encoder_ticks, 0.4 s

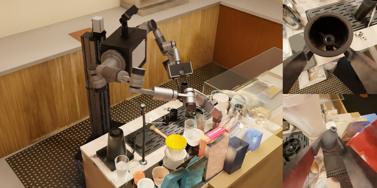R joints 13 67 -31 -58 140 35 -37, 719 -194 138, 45 53 -71, 76 -65 0, 31. L joints -121 -93 155 -131 -14 110 -31, 461 64 77, 39 -45 -81, -75 -66 0, 52. Torso joints 533. Base. Camera 837 -1678 1252, -30 77 -56, 93 36 0
2192,2815,1694,1392,3643,2451,1631,31,677,987,3815,561,1887,3304,1694,52,533,0,0,2048

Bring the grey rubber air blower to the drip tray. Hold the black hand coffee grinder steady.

2300,2776,1687,1325,3649,2502,1670,19,677,987,3815,561,1887,3304,1694,11,533,0,0,2049
